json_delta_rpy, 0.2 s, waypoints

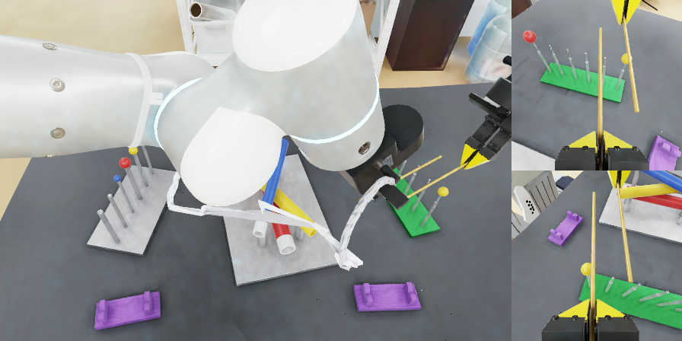R 578 -337 150, -23 42 -88, 87 49 0, 3. L 519 -162 151, 24 -41 -88, -87 -49 -1, 4. Camera 183 23 592, 66 -1 -75, -2 -100 -1

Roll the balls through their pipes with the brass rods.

{"right": {"position": {"x": -2.8, "y": 34.5, "z": -0.4}, "rotation": {"roll": -0.5, "pitch": 1.1, "yaw": -2.0}, "grip": 0.00}, "left": {"position": {"x": 3.4, "y": 32.8, "z": 1.9}, "rotation": {"roll": -0.3, "pitch": 0.3, "yaw": -2.6}, "grip": 0.00}}
